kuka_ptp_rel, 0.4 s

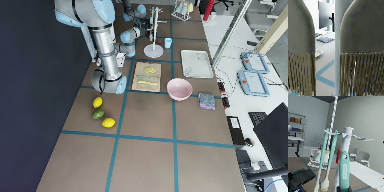R joints 10 -58 100 -9 63 1, 366 72 320, 58 81 -12, 82 -56 15, 14. L joints -22 -107 -112 20 -278 160, 409 141 132, 47 -81 -36, -87 -50 0, 20. Camera 405 -1138 1005, -4 57 -82, 100 8 1

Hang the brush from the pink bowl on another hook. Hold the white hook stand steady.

R: PTP_REL {A1 -0.60, A2 0.20, A3 -0.12, A4 0.50, A5 -0.94, A6 0.21}
R: GRIP(0.3)
L: GRIP(0.0)
